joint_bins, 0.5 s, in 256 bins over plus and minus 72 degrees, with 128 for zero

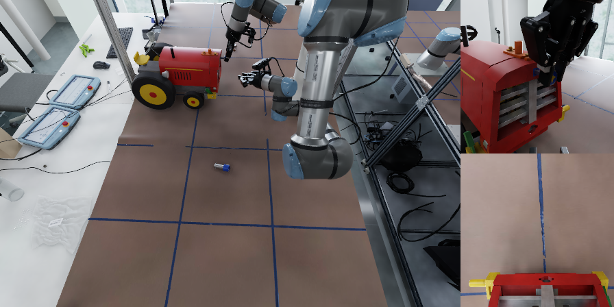R joints 27 -35 106 -116 93 -106, 433 -2 265, 26 -1 -97, 6 100 0, 27. L joints -7 -102 -106 -170 -54 -21, 351 98 225, 66 -67 -34, -71 -70 0, 26. Camera 375 1114 1009, 2 -56 -83, -100 -3 0

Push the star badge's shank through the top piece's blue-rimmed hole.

129 128 127 129 129 127 0 128 128 128 128 128 128 76
